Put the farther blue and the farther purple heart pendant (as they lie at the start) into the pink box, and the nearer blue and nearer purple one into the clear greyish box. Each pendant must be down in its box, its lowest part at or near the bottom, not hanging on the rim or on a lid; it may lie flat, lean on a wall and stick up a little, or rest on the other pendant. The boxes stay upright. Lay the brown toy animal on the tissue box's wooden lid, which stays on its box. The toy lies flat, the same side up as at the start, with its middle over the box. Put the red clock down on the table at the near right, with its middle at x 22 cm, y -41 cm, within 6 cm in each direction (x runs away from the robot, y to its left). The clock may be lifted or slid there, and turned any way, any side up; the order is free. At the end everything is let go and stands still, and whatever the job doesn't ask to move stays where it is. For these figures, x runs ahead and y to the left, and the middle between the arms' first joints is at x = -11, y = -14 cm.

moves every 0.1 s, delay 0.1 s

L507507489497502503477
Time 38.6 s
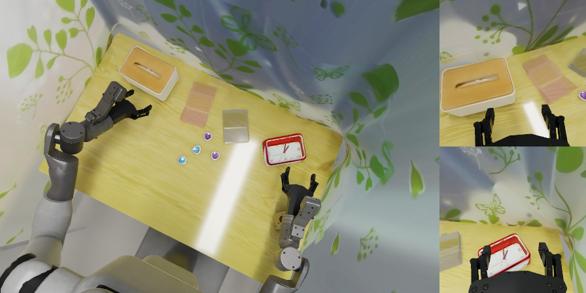C581 R562723268527528592596501472072e513711133 L436727327551560561576501435073e377711216

L514514477493504506477
L518517472492505508486
L511509484496503505500
L513508485496503505500
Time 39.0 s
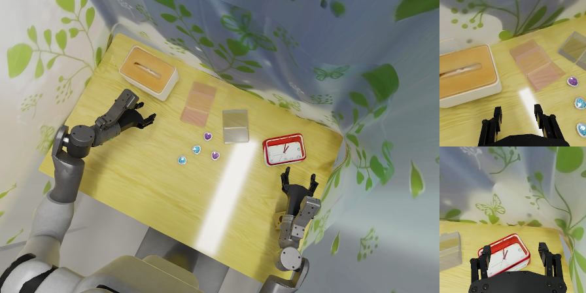C581 R562723268527528592596501472072e513711133 L442733318549569552573500431050e376710217

L515513479494504507500
L520514474493505507500
L511507485496503505500
L507511483495503508500e464465535
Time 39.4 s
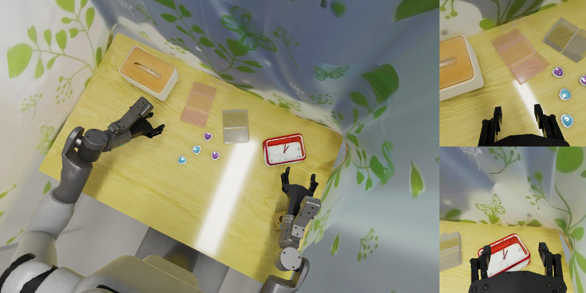C581 R562723268527528592596501472072e513711133 L448738310547577544569498428050e371705223

L511515478494504510500e476468538
L516518473494505511500
L509510486497504507500
L510509486497504506500e501488522
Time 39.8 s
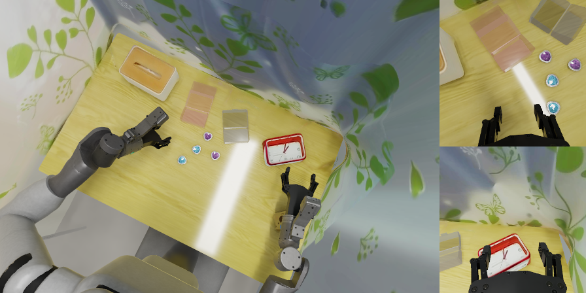C581 R562723268527528592596501472072e513711133 L453744301540585534566500424050e364696235

L513514480495504508500e505487528
L517517476494505509500
L511509488497503505500
L511511488497503505500e511496517
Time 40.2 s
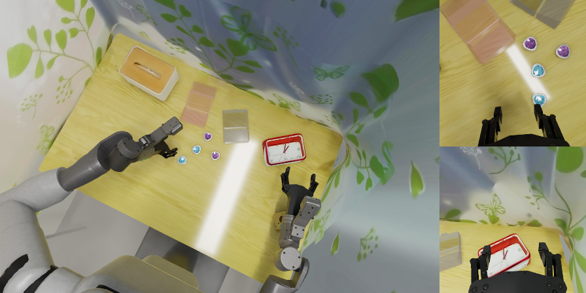C581 R562723268527528592596501472072e513711133 L458749293532591525562500421050e367693244

L512516483495503507500e515496521
L513516483496504507500
L512512488497503505500
L508513491497503504500e512496514
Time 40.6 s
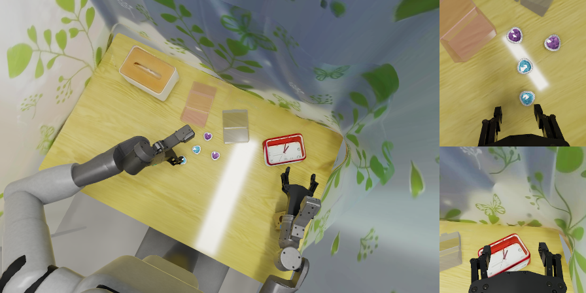C581 R562723268527528592596501472072e513711133 L463756286525595518558500419050e373693250

L505512496498502504500e509492515
L502510497498502504500
L503508498499501503500
L503507498499501502500
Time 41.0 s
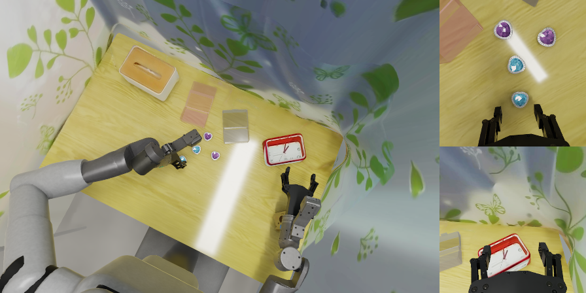C581 R562723268527528592596501472072e513711133 L464761284520597514556500417050e376692254

L503506498499501502500e504488514
L502505499e503484517
L500504502500501502500
L501505500499501502500
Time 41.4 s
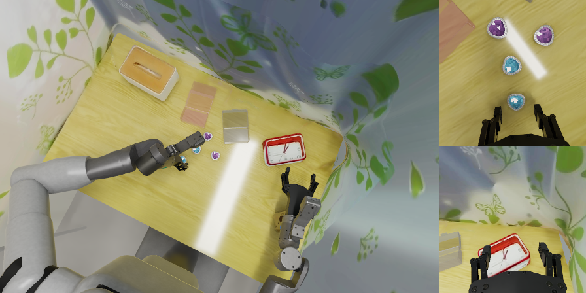C581 R562723268527528592596501472072e513711133 L465763283518598512555500417050e378689257

L502503499
Le501490509
Le500489509
L499498504
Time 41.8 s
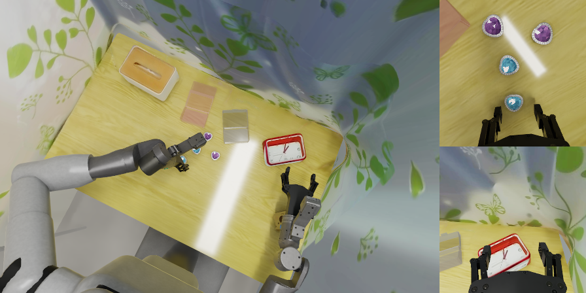C581 R562723268527528592596501472072e513711133 L465764282517598511555500416050e379688259

hold
hold
hold
hold
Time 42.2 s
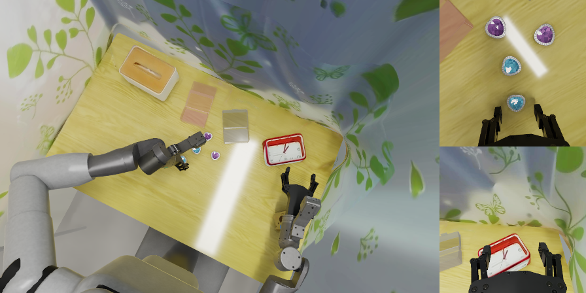C581 R562723268527528592596501472072e513711133 L465764282517598511555500416050e379687260

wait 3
L500512500
L499524501
L498525497
L498519496e504494507
L500512496e503490510
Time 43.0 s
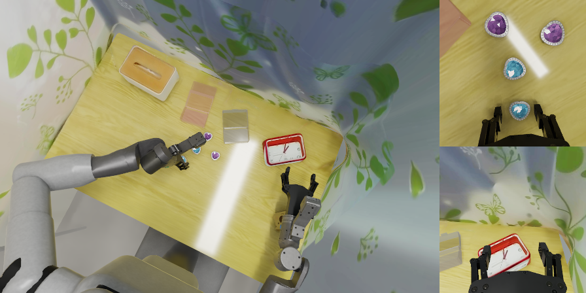C581 R562723268527528592596501472072e513711133 L465772282518598511555499417050e379688260

L498506502
L500503501500500500476
L499503500500500501476
L499503497499500501486
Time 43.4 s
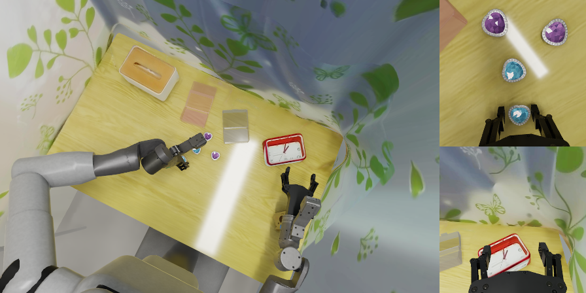C581 R562723268527528592596501472072e513711133 L465773283518598512555500417033e380686262

L499502497499501500494
L499502497500501500494
L499502497500500501494
L499492497500500501504
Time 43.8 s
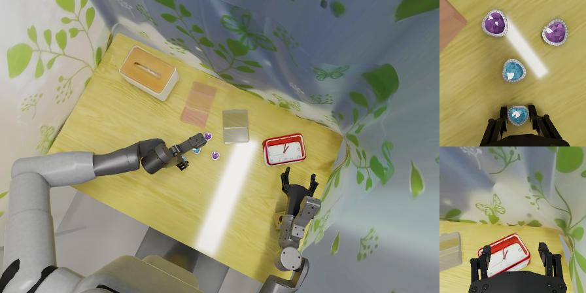C581 R562723268527528592596501472072e513711133 L465773283518598512555500417033e380685262

L499482497
L501468502e495483509
L503460505e495478512
L503473507
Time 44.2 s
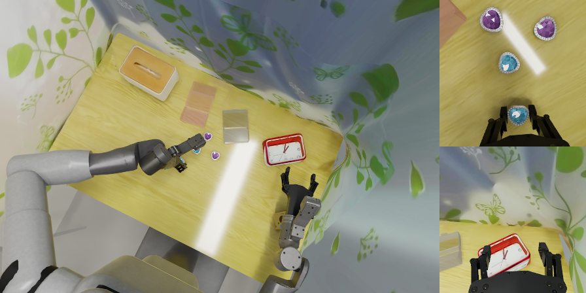C581 R562723268527528592596501472072e513711133 L465763281517598510555499417033e379682263

L502490505
L500498502
L500498502
L500499501
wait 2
L503492502500497500500
L506485504500493499500
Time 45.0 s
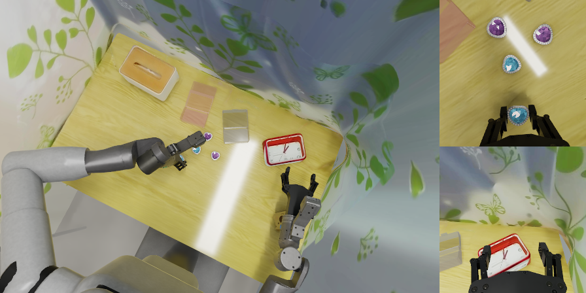C581 R562723268527528592596501472072e513711133 L464760282516598511556500417033e380680266

L520482509501490498500
L528483512501487498500e525494515
L522489509501491499500e519491513
L520494512502492500500
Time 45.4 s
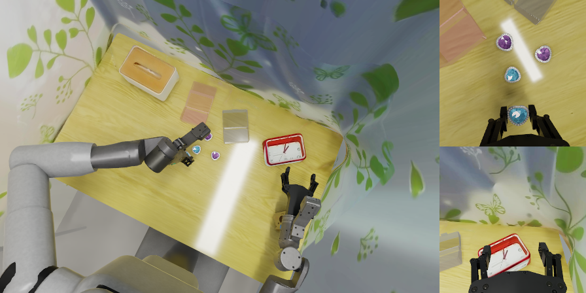C581 R562723268527528592596501472072e513711133 L472754287516598515568500427033e386679269

L528497513501488499500
L527497511500489499500
L527498512500489499500e529495509
L531499515501487499500e534493509
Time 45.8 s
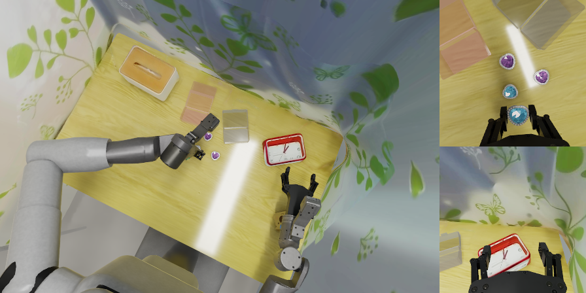C581 R562723268527528592596501472072e513711133 L482753291514597518580500440033e396679272

L526498513501490499500
L526500512501489499500
L530501514501486500500
L528500510500489499500
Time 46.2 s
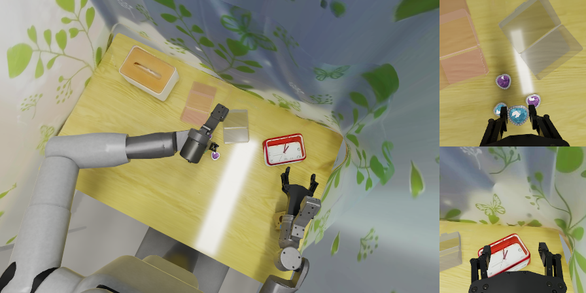C581 R562723268527528592596501472072e513711133 L493753298511597522589501455033e409678274

L527502512500489499500e532496500
L530504515501487500500e538496497
L527503512501490500500
L524508510501489499500
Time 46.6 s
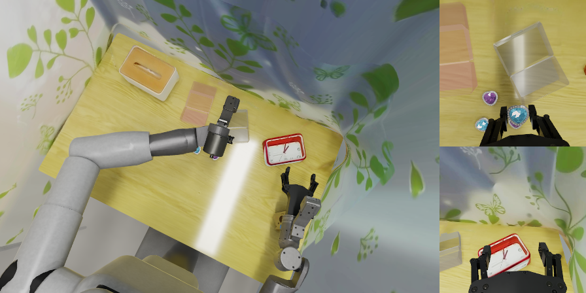C581 R562723268527528592596501472072e513711133 L504754303508597524595500469033e423678272

L526513513501486499500
L521510507500491500500
L511511504500493500500
L508515504501492499500
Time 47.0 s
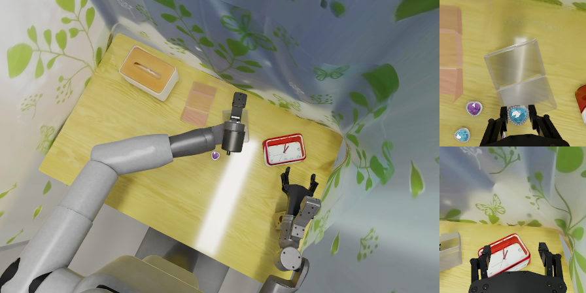C581 R562723268527528592596501472072e513711133 L512758307504596527599500484033e434678269

L505519500500495500500
L501520496
L499517497
L499511497
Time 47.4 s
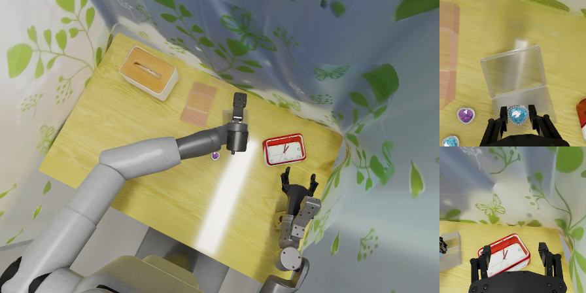C581 R562723268527528592596501472072e513711133 L513764308503596528599500488033e438679267

L500509497
L501510497
L500511496
L500510496
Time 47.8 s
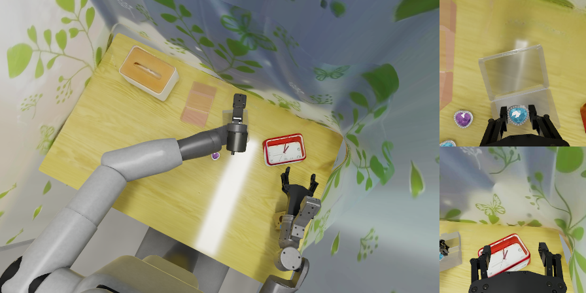C581 R562723268527528592596501472072e513711133 L513767308503596527599500488033e439680266

L500510497
L500510497
L500507496
L500505496500500500514
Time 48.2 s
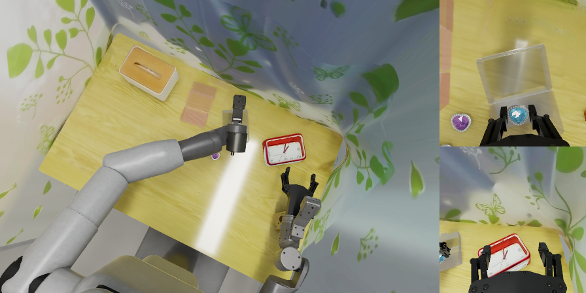C581 R562723268527528592596501472072e513711133 L513769308503596527599500488033e440681265

L500504497500500500511
L500503497499500500507
L500503497
L501503497
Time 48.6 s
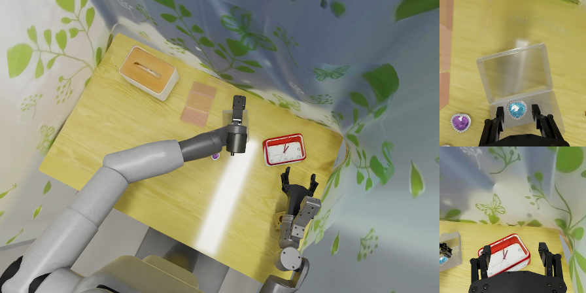C581 R562723268527528592596501472072e513711133 L513769308503596528599500488044e440681265

L501502497
L500501498
hold
hold
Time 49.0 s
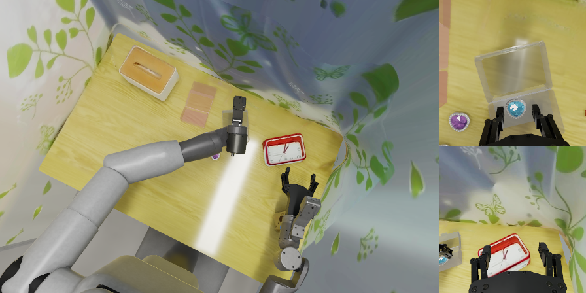C581 R562723268527528592596501472072e514710132 L513770307503596527599500488044e439681265

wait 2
R498497486496495501500 L500485500
R496494473491490502500 L500470500
R500493476493493501500 L502471504
R500493475493493500500 L499480504501502499500
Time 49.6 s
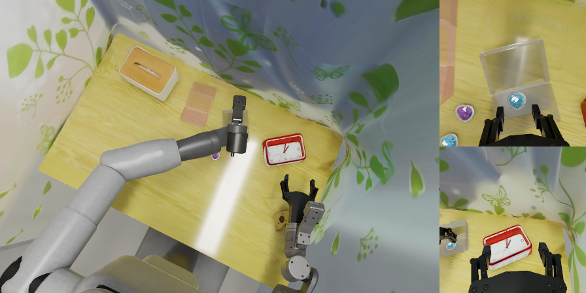C581 R561721261517536592598501481072e518707127 L513762306503596526599500488044e437680267

R496494468490489501500 L495485503500503500500
R500494477492493500500 L496489503
R501494477492493499500 L485491503500504499506
R496493470491489500500 L471492502499506500506
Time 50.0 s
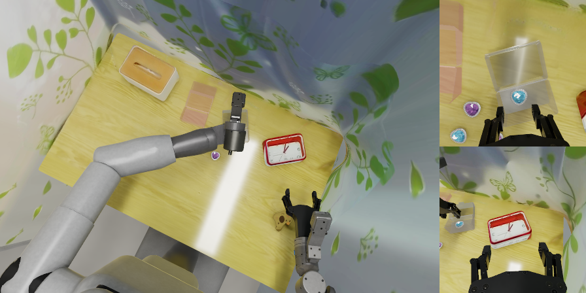C581 R559719251504548588600502494072e526701120 L510758306505597525599499483046e432679269

R501494476493493499500 L474496503499504501500
R500495475492493499500 L480500500499505500500e478505503
R496493469490489500500 L477501499498506500500e475505503
R500495477492493498500 L482502500499503501500
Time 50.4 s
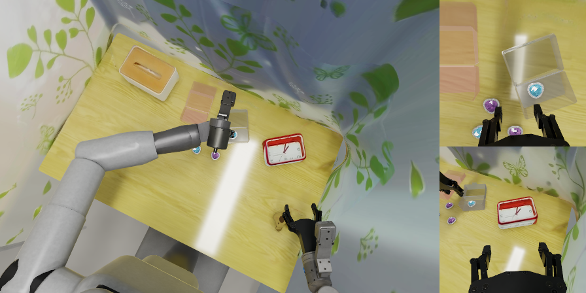C581 R558716239492558581600502509072e533693113 L499758307506597523597500476049e420679272

R500496477492493498500 L480505501499504501500
R495494469490489499500 L472510500498507500500
R500495477493493498500 L475510502499504501500
R500495476492493497500 L488510500499503501500
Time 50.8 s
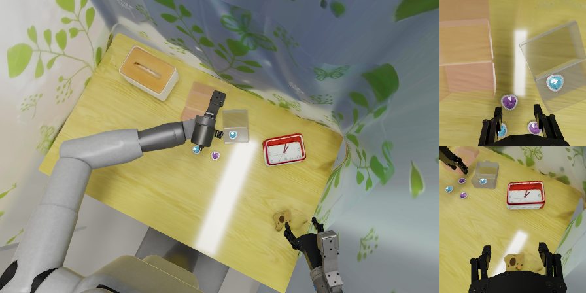C581 R558714230485567573598501519072e540684108 L490761307507598521595500470049e412680273

R496494468490489497500 L495512499499503500500
R499496477493492497500 L494510501
R499497477493493497500 L496505500
R497495469490489496500
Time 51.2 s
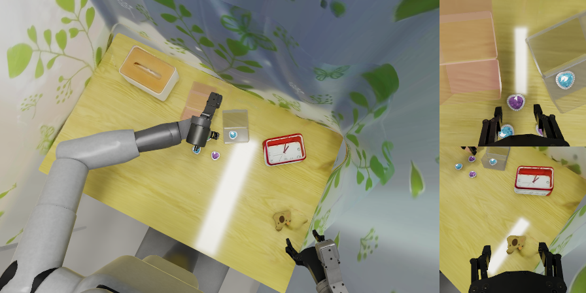C581 R556712219478575562595501532072e543674104 L489763307507598519595499468049e410681272

R499496477493492497500e508471491
R499498478493493497500e505470490
R497501472491491496500
R498500476493492496500
